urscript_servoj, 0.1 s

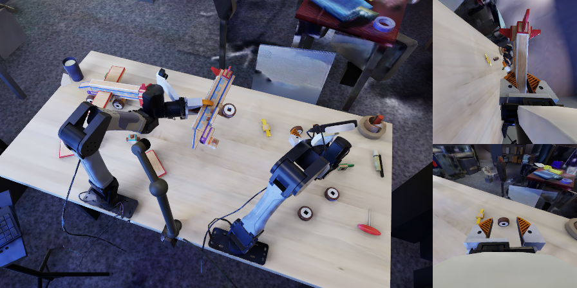R joints -32 121 64 26 -58 -27, 497 -376 87, 83 48 -28, 50 -87 1, 77. L joints -16 95 44 43 44 -64, 393 -3 211, 49 -87 -10, -27 -25 93, 31. Camera -246 -248 1037, 51 17 -85, 32 -95 0
servoj([-0.5615, 2.1089, 1.1192, 0.4532, -1.0181, -0.4715]) # right
rq_move(52) # right
servoj([-0.2735, 1.6508, 0.7697, 0.7507, 0.7736, -1.1130]) # left
rq_move(172) # left

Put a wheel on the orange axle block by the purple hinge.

servoj([-0.5709, 2.2454, 1.0813, 0.7051, -1.0909, -0.3968]) # right
rq_move(50) # right
servoj([-0.2728, 1.6509, 0.7694, 0.7467, 0.7743, -1.1136]) # left
rq_move(255) # left
